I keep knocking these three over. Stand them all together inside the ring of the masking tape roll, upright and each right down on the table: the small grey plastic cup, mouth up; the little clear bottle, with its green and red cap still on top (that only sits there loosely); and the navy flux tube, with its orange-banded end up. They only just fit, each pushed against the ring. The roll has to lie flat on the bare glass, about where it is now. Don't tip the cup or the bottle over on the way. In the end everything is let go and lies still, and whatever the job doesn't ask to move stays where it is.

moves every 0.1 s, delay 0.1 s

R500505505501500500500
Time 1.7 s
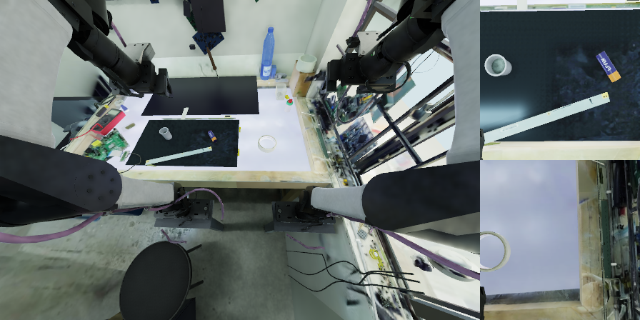C560 R569564342505587550600498495090 L436566348502588547600501495090

R499510511502500500500
R498520521504500500500
R497524529506500500500
R498526535509501500495
R499524539511501500495
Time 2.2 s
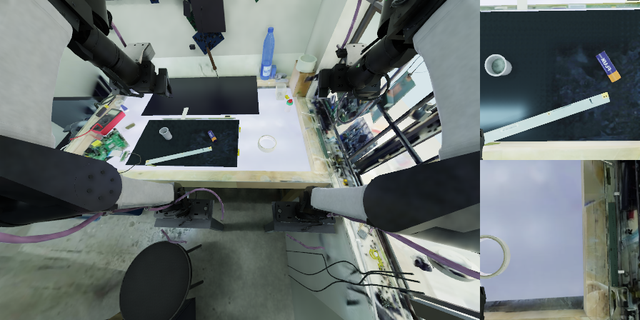C560 R568572346503586550600499496089 L436566348502588547600501495090

R501514532510502500495
R501513534510501500495
R500516537511501499500
R499515530508501500500
R499518531508501500500
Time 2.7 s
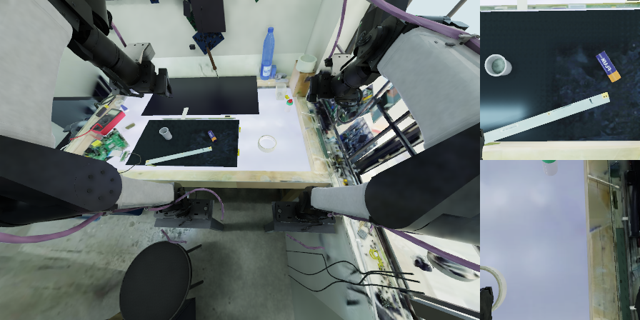C560 R567581357503582557600499496081 L436566348502588547600501495090

R500517535510502500500
R500514528508501500500
R499518531508501500495
R499518534509501499495
R499514528508501499500
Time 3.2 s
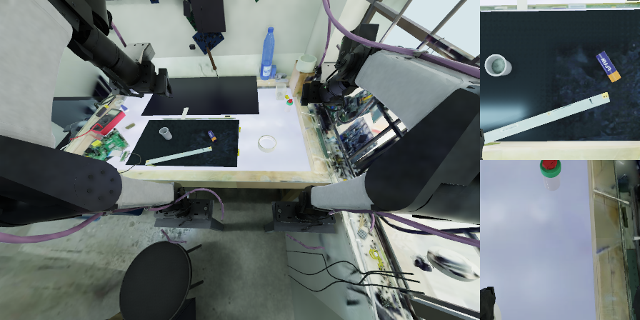C560 R567590366503579562600500496077 L436566348502588547600501495090

R499517530508501499495
R500518534510502499495
R499514528509502500500
R499518530508501500500
R499517533510501500500
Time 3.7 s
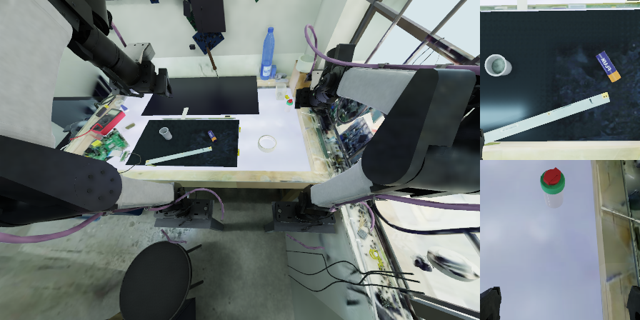C560 R566599376504575566600499495072 L436566348502588547600501495090

R499512529509501499500
R498518529508501499495
R498519532510501499495
R499515529509501500500
R499519530509501500495
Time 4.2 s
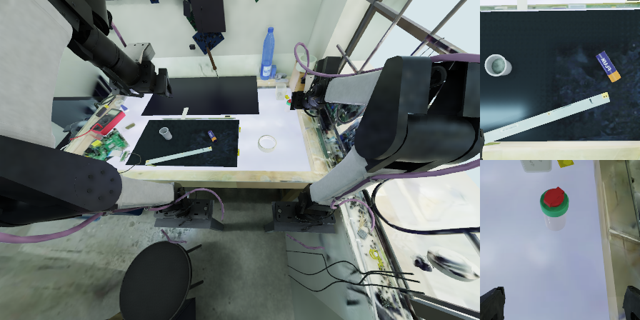C560 R565608386504570571600499495067 L436566348502588547600501495090

R499517531509502500495
R498514529509501500500
R497514526508501500500
R498508525509501499500
R499505524509501499500
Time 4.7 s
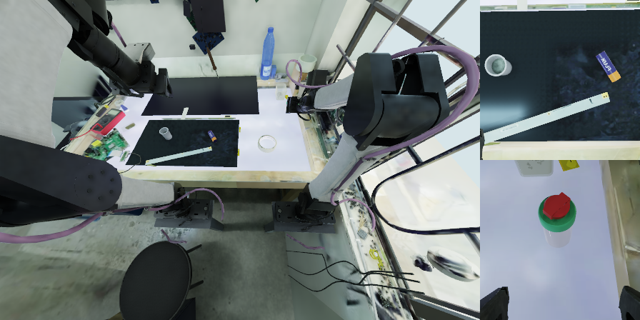C560 R565618394504567574600499495063 L436566348502588547600501495090

R499504522508501500500
R500500518507501500500
R499497517506501500500
R499496516506501500500
R499497517506501500500
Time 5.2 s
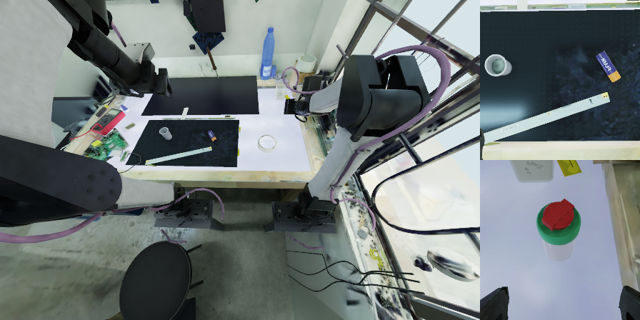C560 R565622398505564577600499495063 L436566348502588547600501495090

R499499516506501500500
R499500516505501500500
R499498515505501500500
R499495513505501500500
R499493511505501500500
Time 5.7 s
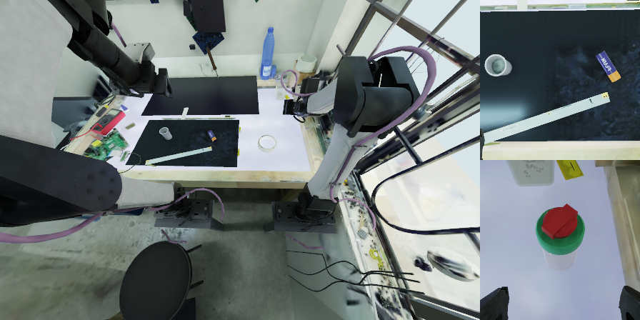C560 R564624401505562578600499495063 L436566348502588547600501495090

R499493510504501500500
R499494509504501500500
R499495509503501500500
R499495508503501500500
R499495508503501500500
R499496508
R499496508
R499496508
R499496508
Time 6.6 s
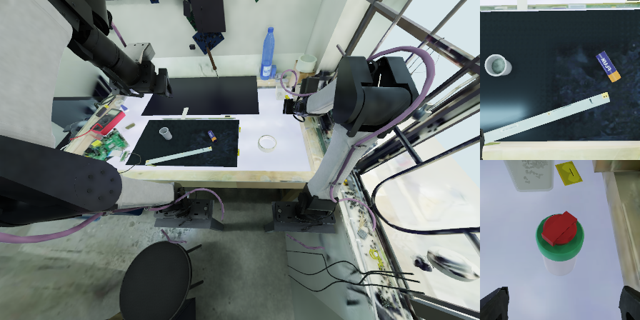C560 R565623401506561579600499494063 L436566348502588547600501495090

R499496508
R499496507
R499497504
R500498502
hold
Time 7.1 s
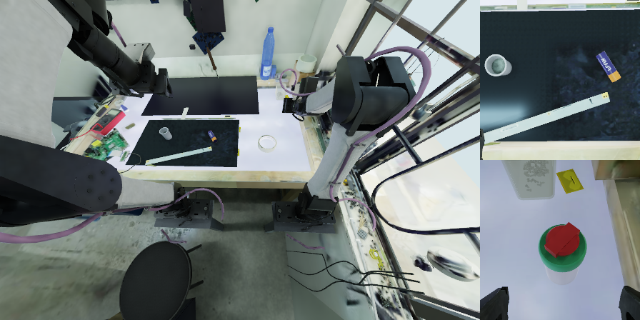C560 R564623403506560580600499494063 L436566348502588547600501495090

hold
hold
R500508506500500500495
R501516512500500500495
R501523515500500500495
R500522513500500500495
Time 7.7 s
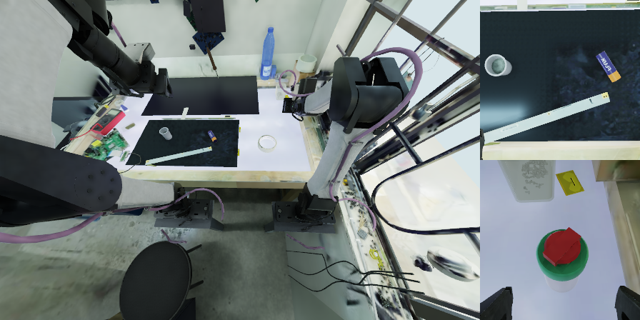C560 R564626405506559580600499493058 L436566348502588547600501495090

R500516511
R500506509
R500502509
R500503508
R500506508
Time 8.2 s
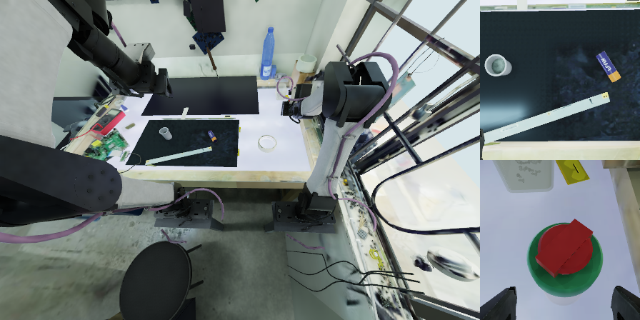C560 R564632409506560580600499493054 L436566348502588547600501495090

R500508506
R500508505
R500507505
R500505505
R500503503
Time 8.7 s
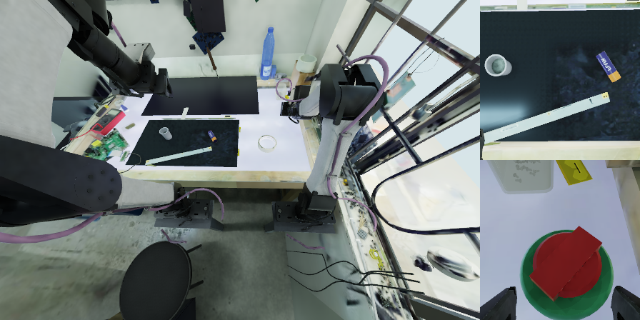C560 R565635412506559580600499493054 L436566348502588547600501495090

R500502501
hold
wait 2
R500501500500499500495
R500501500500499500495
R500500500500500500495
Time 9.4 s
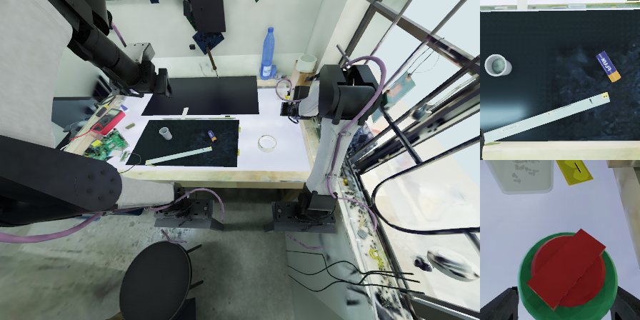C560 R565635412506559580600499493050 L436566348502588547600501495090

R500500500500499500495
R500500500500499500495
R500500500500500500495
R500500500500500500495
R500500500500500500495
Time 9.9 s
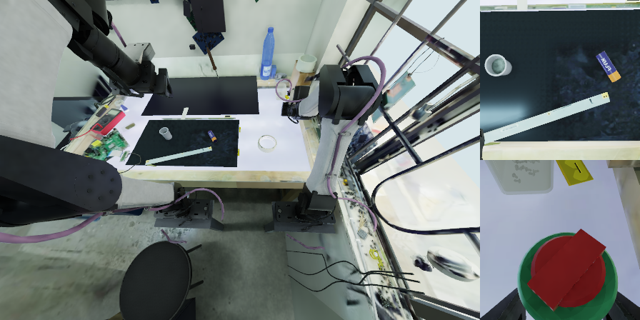C560 R565635412506559581600499493040 L436566348502588547600501495090

R500500500500500500495
R500500500500499500495
R500500500500499500495
R500500500500499500495
R500500500499499500495
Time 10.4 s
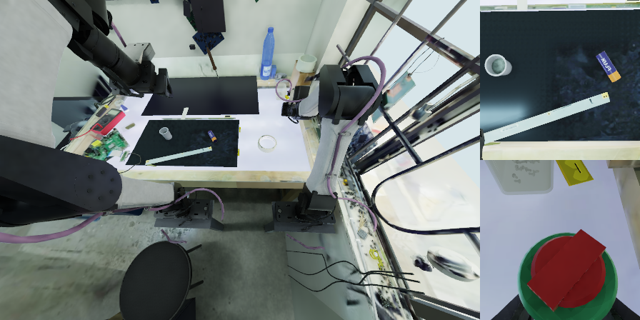C560 R565635412506559581600499493032 L436566348502588547600501495090

R500500500499500500495
R500500500499500500495
R500501499499500500495
R499495491499499500508
R499488483
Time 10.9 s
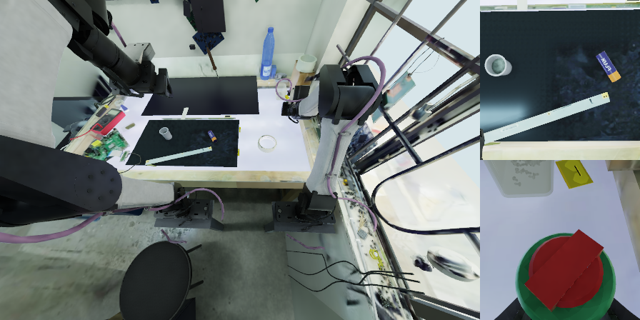C560 R565635413506559581600499493031 L436566348502588547600501495090

R498481474
R498473469
R496466467500501500500
R494463466
R485471462501505500500
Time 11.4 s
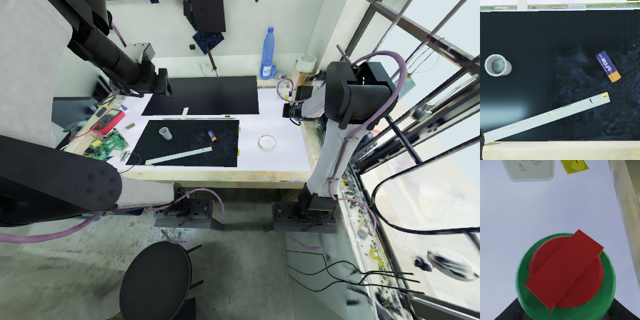C560 R564630404506560580600499493031 L436566348502588547600501495090

R478481460501508500500
R475489460500511500500
R477491460500514500500
R482488462502516500500
R484487461502518500500
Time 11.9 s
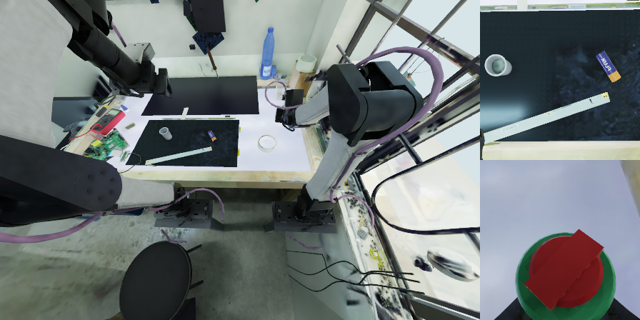C560 R552626389511561579599498487031 L436566348502588547600501495090

R493490470502515500500
R494492469501515500500
R493495465500516499500
R491495461500517499500
R485495458500516499500
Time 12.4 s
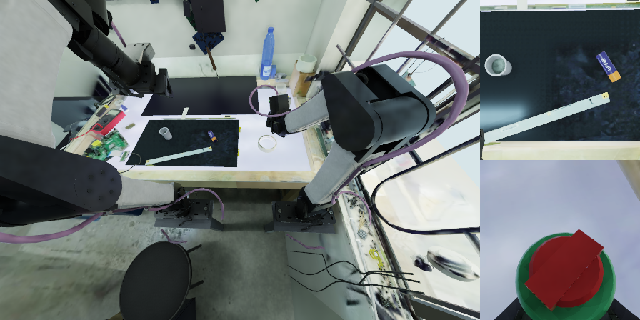C560 R543624379521560577597499474031 L436566348502588547600501495090

R489496457500518499500
R498497463500517498500
R499498462500518498500
R497497460500518497500
R494495458500519497500
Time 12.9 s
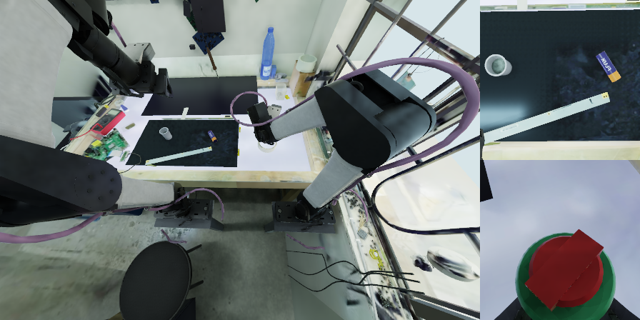C560 R532624367530560574592500462031 L436566348502588547600501495090

R490491460501518498500
R494491462502519497500
R499495462500519495500
R508500469499515494500
R511499471499514493500
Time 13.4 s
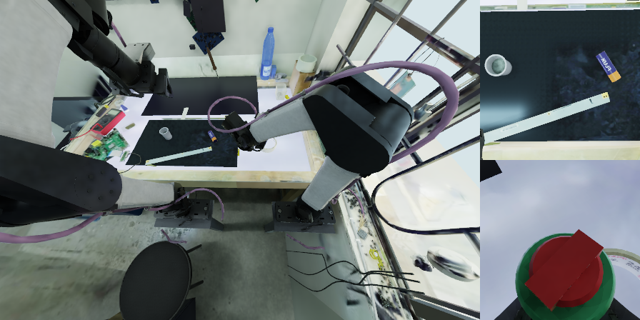C560 R520623355538561569586504449031 L436566348502588547600501495090

R512496472499513493500
R507494475500511492500
R508494479500508492500
R512494481500507492500
R514493483500507491500
